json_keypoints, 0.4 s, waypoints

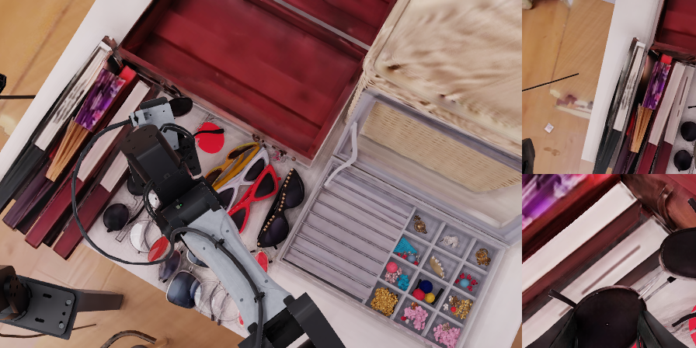R 316 169 75, 44 52 -73, 65 -75 -14, 38. L 272 372 317, 51 5 -86, 10 -100 0, 98. Camera 139 -82 1093, 18 7 -98, 35 -94 0
{"right": {"points": [263.0, 106.5, 163.3, 296.9, 190.4, 79.4, 334.8, 147.0, 71.4]}, "left": {"points": [210.6, 366.2, 420.1, 277.9, 312.9, 317.5, 266.6, 430.5, 317.1]}}

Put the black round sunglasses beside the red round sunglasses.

{"right": {"points": [269.8, 109.2, 141.2, 301.1, 189.2, 53.2, 336.7, 149.5, 46.2]}, "left": {"points": [210.6, 366.1, 420.2, 277.9, 312.8, 317.6, 266.6, 430.5, 317.2]}}
